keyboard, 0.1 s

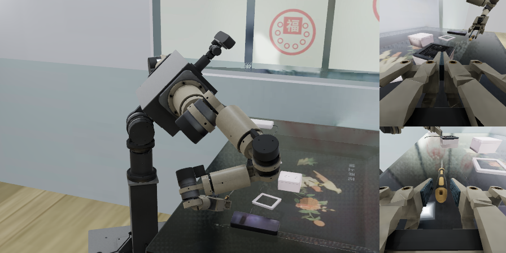R 120 839 1477, 36 45 82, 92 0 -40, 32. L 259 803 1827, 19 27 -94, -98 0 -20, 0. Base. Camera 856, 0 34 94, 100 0 0

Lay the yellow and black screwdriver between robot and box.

R> i3 l1 L> f3
